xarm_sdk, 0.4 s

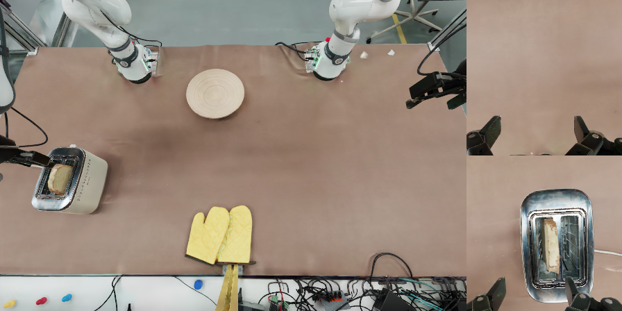R 627 -614 303, 1 0 -100, -6 -100 0, 70. L 547 483 503, -4 4 -100, -4 -100 -3, 85. Camera 826 28 938, -33 -2 -94, 0 100 -2
right.set_servo_cartesian([627.3, -614.0, 303.4, 179.9, -0.4, -3.2])
right.set_gripper_position(698)
left.set_servo_cartesian([547.1, 483.2, 502.7, -178.1, 2.3, -2.3])
left.set_gripper_position(850)

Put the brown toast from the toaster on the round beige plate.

right.set_servo_cartesian([636.1, -623.2, 282.1, 179.9, -0.3, -2.2])
right.set_gripper_position(702)
